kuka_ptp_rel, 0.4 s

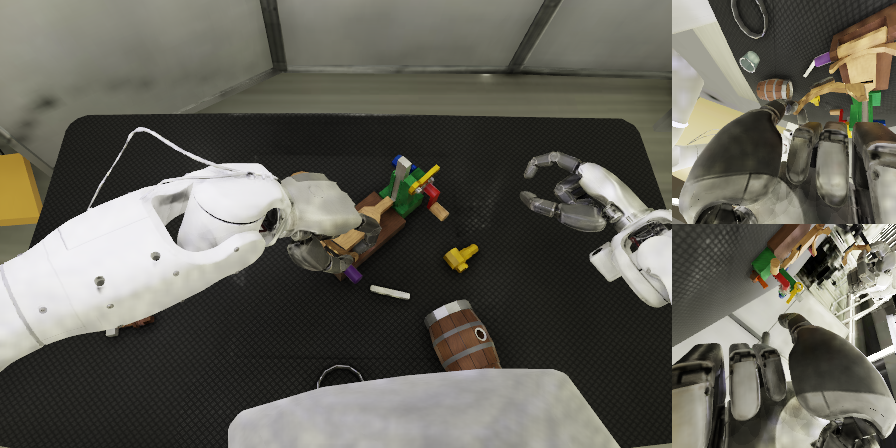R joints 56 -63 17 80 -61 -8 13, 547 -248 145, 29 82 -49, -95 32 -2, 28, tips -41 -79 198, -37 -111 198, -18 -77 99, 1 -78 93, 19 -85 82. L joints 89 -49 -7 102 -95 18 6, 411 28 179, -18 -29 -94, 81 -59 2, 6, tips -40 90 190, -41 103 191, -21 74 101, -1 77 95, 18 83 84. Camera 176 52 786, 42 0 -91, 1 -100 0

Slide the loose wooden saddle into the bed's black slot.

R: GRIP(30.3)
L: PTP_REL {A1 2.46, A2 2.56, A3 -0.95, A4 -0.94, A5 1.30, A6 1.08, A7 -0.17}
L: GRIP(0.0)
